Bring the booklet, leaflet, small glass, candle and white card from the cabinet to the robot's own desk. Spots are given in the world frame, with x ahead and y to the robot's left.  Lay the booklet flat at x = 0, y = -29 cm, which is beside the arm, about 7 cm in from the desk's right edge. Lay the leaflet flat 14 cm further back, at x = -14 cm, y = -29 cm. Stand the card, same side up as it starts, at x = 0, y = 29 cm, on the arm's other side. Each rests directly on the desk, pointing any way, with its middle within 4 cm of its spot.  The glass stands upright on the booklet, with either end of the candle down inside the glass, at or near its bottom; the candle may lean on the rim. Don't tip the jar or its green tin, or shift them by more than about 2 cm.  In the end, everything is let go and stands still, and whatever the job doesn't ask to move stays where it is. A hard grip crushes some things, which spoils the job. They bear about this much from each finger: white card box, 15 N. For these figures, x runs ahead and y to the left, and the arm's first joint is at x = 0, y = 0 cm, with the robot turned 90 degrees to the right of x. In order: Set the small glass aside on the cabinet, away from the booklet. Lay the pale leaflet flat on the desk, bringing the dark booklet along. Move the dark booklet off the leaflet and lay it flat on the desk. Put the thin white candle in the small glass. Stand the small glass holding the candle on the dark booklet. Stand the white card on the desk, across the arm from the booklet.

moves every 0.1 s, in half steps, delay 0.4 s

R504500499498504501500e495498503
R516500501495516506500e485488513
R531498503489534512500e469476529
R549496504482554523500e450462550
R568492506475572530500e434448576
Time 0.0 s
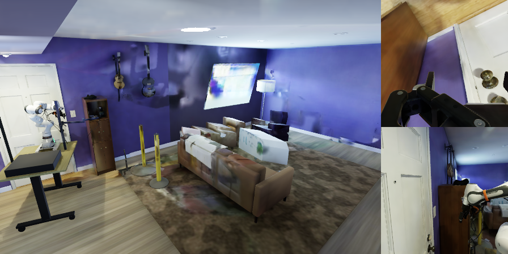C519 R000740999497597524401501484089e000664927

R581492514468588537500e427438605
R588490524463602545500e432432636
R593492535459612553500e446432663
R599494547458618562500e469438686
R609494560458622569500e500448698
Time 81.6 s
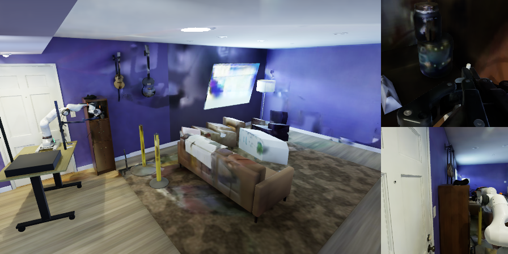C519 R083727999485525596599500515004e000693999

hold
R501500502500500500540
R501500502500500500540
R501500502500500500540
R501500502500500500540
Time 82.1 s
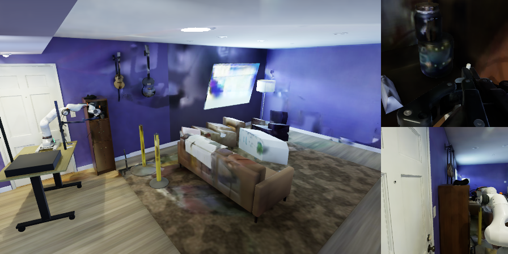C519 R083727999485525596599500515004e000692999

R501500502500500500540
R501500502500500500540
R501500502500500500540
R501500502500500500532
R501500502500500500522
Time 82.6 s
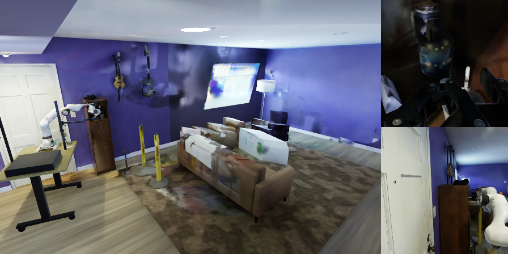C519 R083727999485525596599500515041e000692999

R501500502500500500513
hold
hold
hold
hold
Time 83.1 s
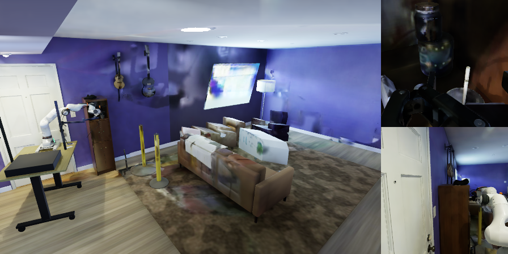C519 R083727999485525596599500515087e000692999

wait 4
R501522504494502499500
R499542506489502498500
R499562508483502497500
R497578510478502496500
R497580510477502499500
R499572508479502498500
R500560507482500498500
R503540505487500499500
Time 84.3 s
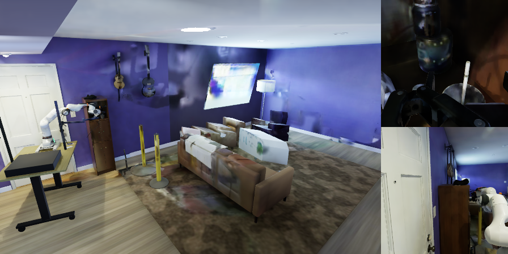C519 R083731999486529595599499514088e000693999

R503534505490500500500
R505530504490502500500
R505532504490502500500
R503532505489502498500
R503532508489500498500
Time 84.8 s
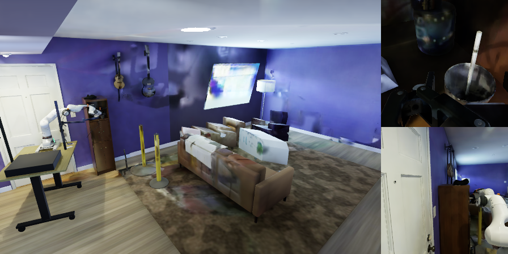C519 R082741999487537592599500514088e000695999

R503532508490500500500
R503528508490500500500
R503522505493500500500
R503516505493500500500
R503514505
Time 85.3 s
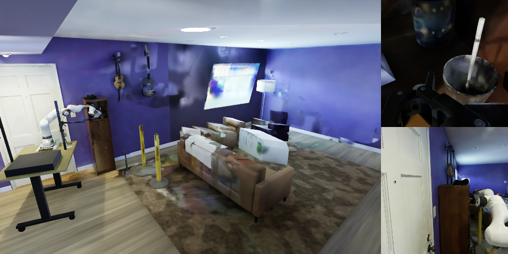C519 R082745999488541591599499514088e000696999

R502512503
R502512503
R501512504
R500508503
R501504502
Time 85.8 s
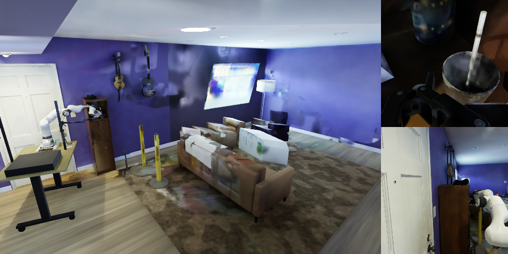C519 R082746999488543590599500514088e000698999

hold
hold
hold
hold
hold
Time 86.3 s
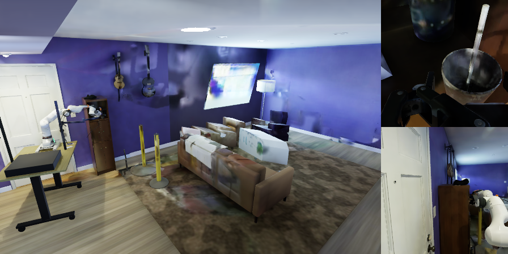C519 R082748999488544589599500514088e000699999

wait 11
R499500498500500500467
R499500498500500500467
R499500498500500500470
R499500498500500500481
R499500498500500500489
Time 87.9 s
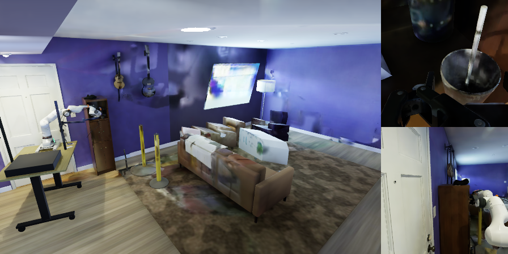C519 R083748999488544589599500514087e000700999

R499500498500500500489
R499500498500500500489
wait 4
R498482487500494500490
R497464475500488500490
R496460463502484499490
R499460457502484499490
R493468441502482499490
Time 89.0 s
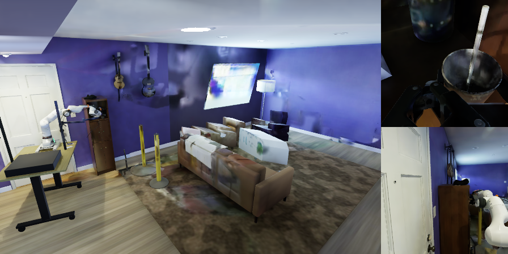C519 R083748999487544589599500514066e000699999

R484480426502478496490
R478488413502474496490
R482492432502480496490
R479490429500480497490
R474490425500478497490
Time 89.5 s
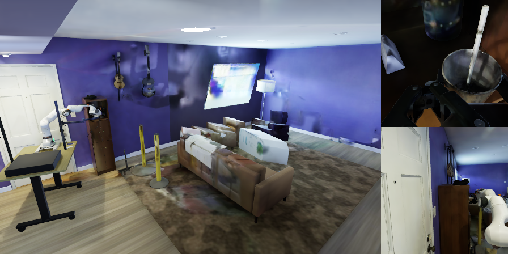C519 R082744999479544587597502523066e000697999

R470490416502474496490
R476490431502478496490
R478490427502478496490
R476494424502478496490
R473496416502474496490
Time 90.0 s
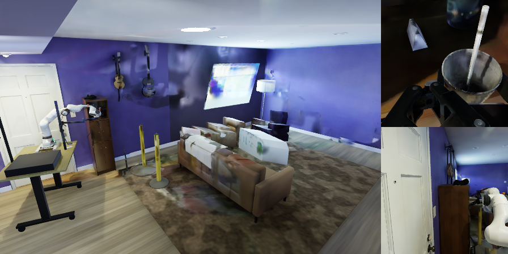C519 R078744999466544583593502537066e000693999

R482494432502480496490
R479498432502480496490
R472504429503478493490
R465510422503474493490
R473506438503480493490
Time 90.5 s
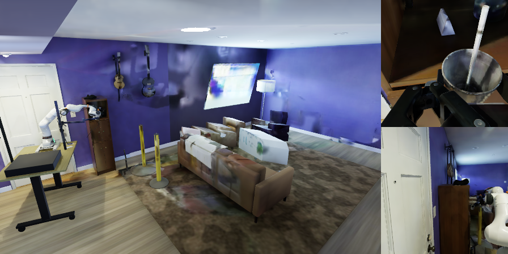C519 R074744999454544577586502551066e001690999

R471512438502480496490
R465518437502478496490
R458526430502474496490
R468518447504480495490
R466522448504480495490
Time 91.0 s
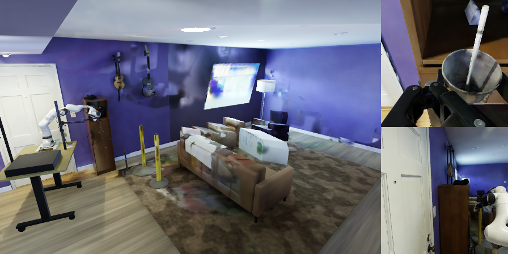C519 R069747999443543570578502562066e002689999

R462526446504478495490
R455532439503476493490
R465526451504482495490
R464526449504480495490
R461528444504478495490
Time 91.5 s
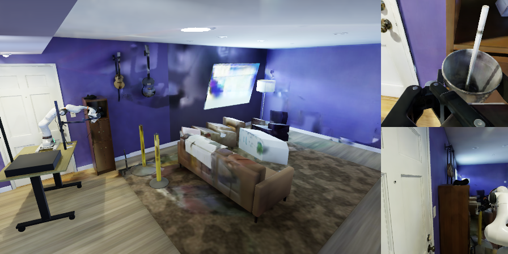C519 R061752999434543561569503573066e003688999

R456532438504476495490
R467524453504482495490
R467526453504480495490
R465528447503478493490
R459534438503474493490
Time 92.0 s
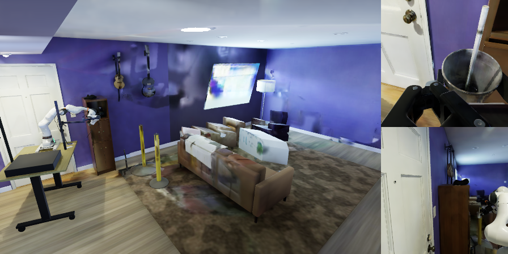C519 R053760999425543551557502582066e003687998

R469526453504480495490
R467526453504480495490
R465530447504478495490
R459534438504474495490
R469526453505480494490
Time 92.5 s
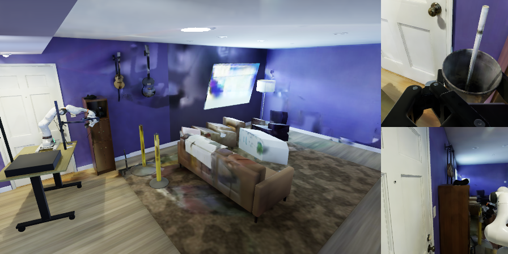C519 R045767999419543540545503589066e002686998

R468528454505480494490
R464530449504478492490
R460536440503474493490
R471528455503480493490
R469530456503480493490
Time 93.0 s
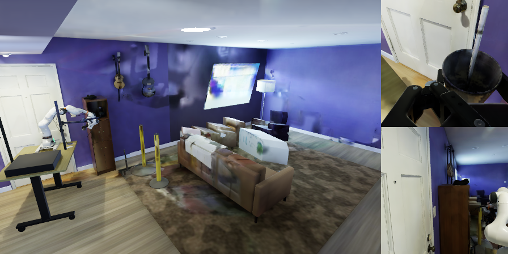C519 R037774999414542528532502595066e002686998

R468534451504478492490
R464542445503474490490
R474536460503478490490
R474538460504478488490
R472542454504478488490
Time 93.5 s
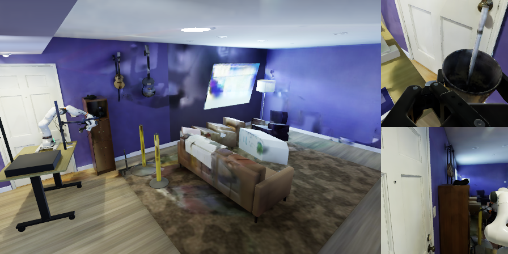C519 R029780999410540518521502598066e001685997

R469544449504476488490
R476538458504480488490
R480534465505482489490
R486530470505482489490
R492526474504484488490
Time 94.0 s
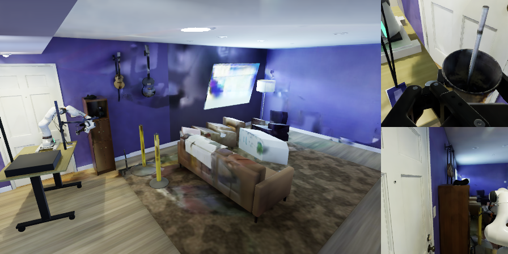C519 R020787999408539504505502600066e000683998

R497524478504486488490
R501522484504488488490
R505518489504490488490
R507516493504490488490
R510516493504490488490
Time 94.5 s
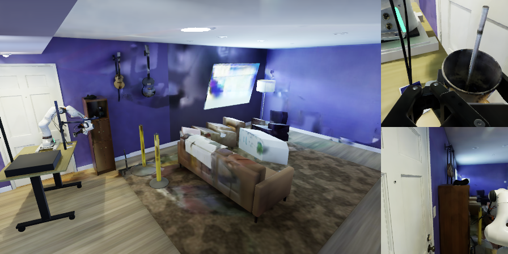C519 R013792999408539495495501600066e000682998

R510516493505492489490
R511516495505492489490
R513514498505492489490
R518512502504494488490
R521510505504496488490
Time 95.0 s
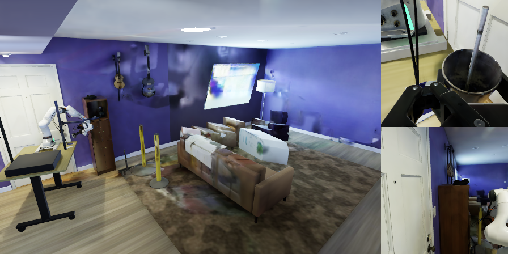C519 R010795999408539490490501599066e000681999

R522508507504496488490
R523506508504496488490
R521506509504496488490
R517504507503496490490
R512502506503498493490
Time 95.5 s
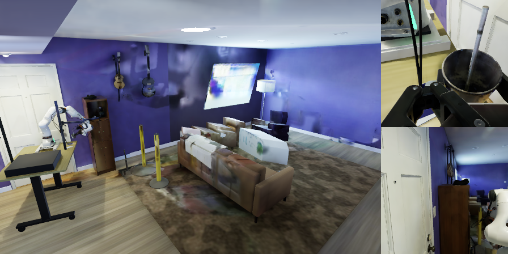C519 R009796999409539489488501599066e000681999

R507502503
R504502499
hold
hold
hold
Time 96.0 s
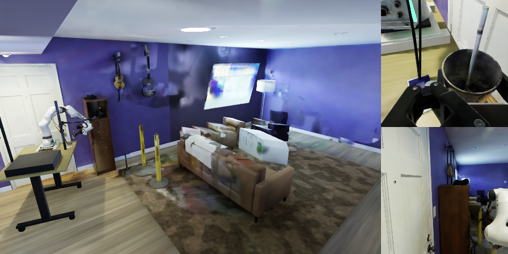C519 R011796999411544488487500599066e000680999

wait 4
R485512476501492502490
R474524450501484502490
R462532429500480500490
R467526443500484500490
R466524441500484500490
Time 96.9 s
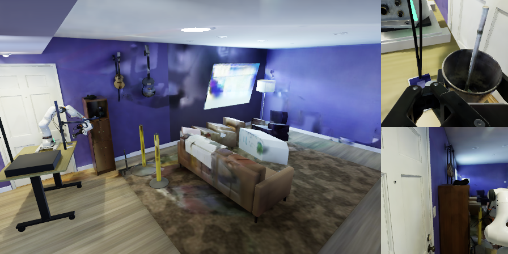C519 R012796999411544488487500599066e000679999

R468522437502482499490
R468520434502480499490
R473514448500486497490
R479512463500490497490
R485514472500492497490
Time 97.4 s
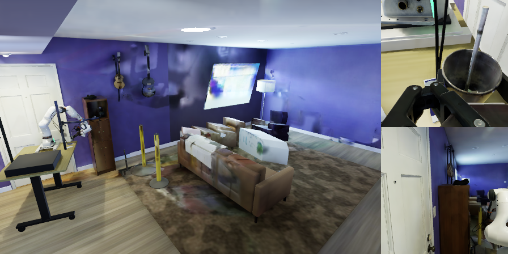C519 R006802999412543478476500597066e000679999

R492508481500494497490
R496512488
R500516493
R501518494
R501520494
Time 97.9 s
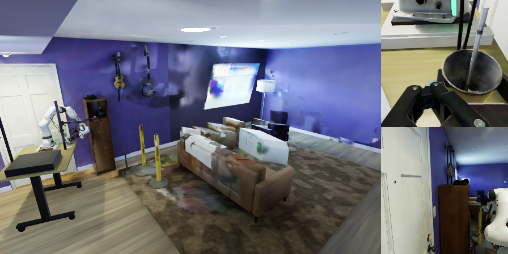C519 R002807999414543471468500595066e000679999

R501518494
R504520495
R505522497
R505524497
R506520498
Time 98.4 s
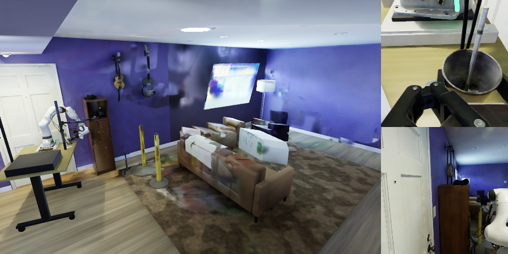C519 R001810999415544471467500594066e000679999

R506514498
R509510499
R510506500
R510506500
R510504500
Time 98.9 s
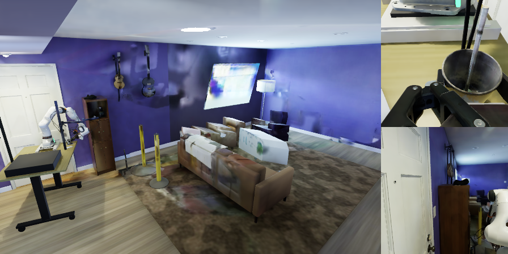C519 R000812999415544471467500594066e000681999

R510504500
R507504500
R504502499
hold
hold
hold
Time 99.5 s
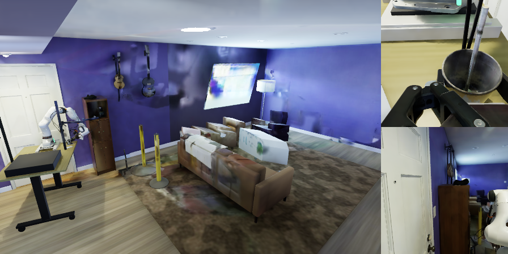C519 R001813999415544470467500594066e000681999

R500500500500498500522
R500500500500500500522
R500500500500500500522
R498500501500500500512
hold
hold
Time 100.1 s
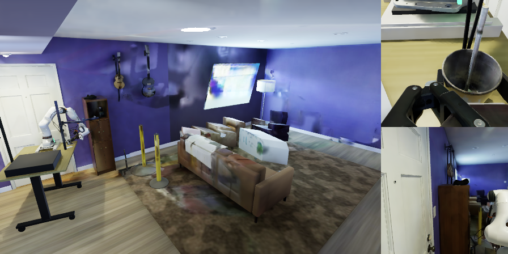C519 R001814999415544470467500594067e000682999

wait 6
R524486510
R550474519
R557472521
R567468526500502500500
R564468528500504503500
R560472526500506503500
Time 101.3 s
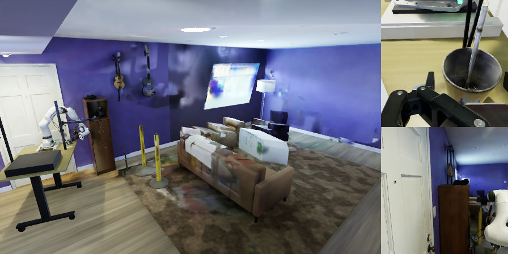C519 R002813999416544470466500594089e000682999

R544484520500506503500
R545472532500514503500
R548456544500522503500
R539464541498520501500
R530476528498516501500
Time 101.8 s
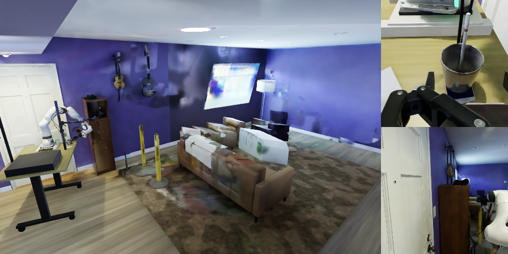C519 R013806999416545470466500594089e000683999

R513492515498512501500
R504502509498510501500
R501504509500510503500
R501504509500510503500
R502504506498508501500
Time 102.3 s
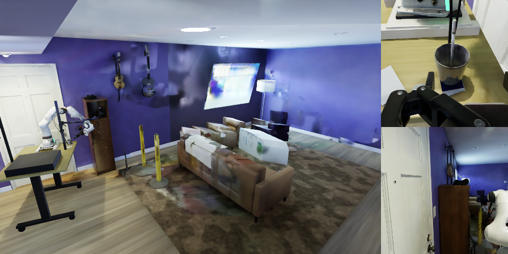C519 R020800999415545474470499596089e000684999

R503502505
R501500504
R501498504
R498498504
hold
